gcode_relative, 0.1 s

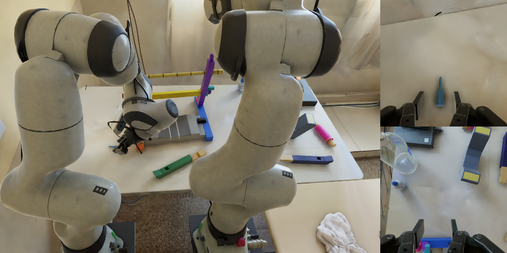R 562 -368 320, -2 -25 -97, -100 -6 3, 43. L 398 149 20, 20 61 -77, 96 -29 2, 48. Camera -317 -1 922, 66 -13 -74, -12 -99 7

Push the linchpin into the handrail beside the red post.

T1 G91 G1 X0.0 Y0.0 Z0.0 A0.0 B0.0 C0.0 S42.7
T2 G91 G1 X0.0 Y0.0 Z0.0 A0.0 B0.0 C0.0 S8.0
